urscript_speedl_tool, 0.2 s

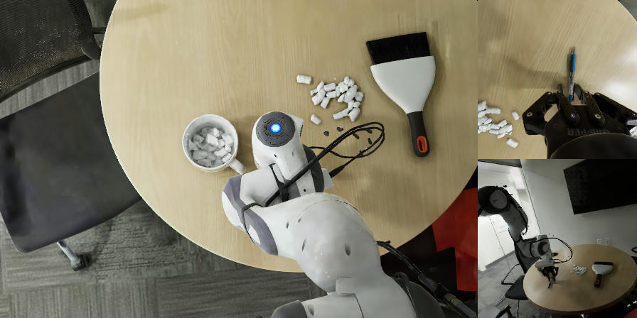R 70 1390 183, 6 99 -12, -90 0 -44, 37. Camera 1402, -1 99 16, 100 1 0

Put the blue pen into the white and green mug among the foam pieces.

speedl(in_tool([0.002, 0.000, -0.003, -0.01, -0.01, -0.03]), a=5)
rq_move(255)
